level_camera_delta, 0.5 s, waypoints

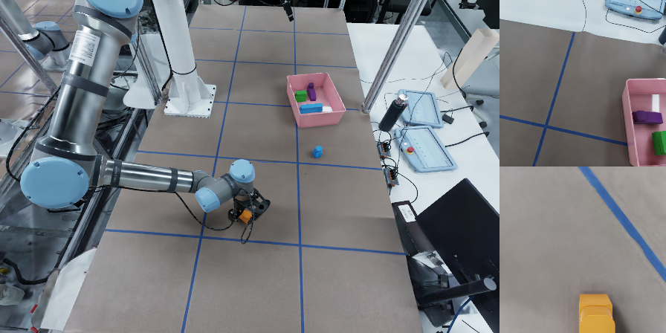R -25 969 436, 0 100 0, -67 0 -74, 87. L 204 652 1374, 42 91 5, 12 0 -99, 87. Camera 1021, 0 83 56, 100 0 0

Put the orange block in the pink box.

R503527498500499500460 L500500500500500500499
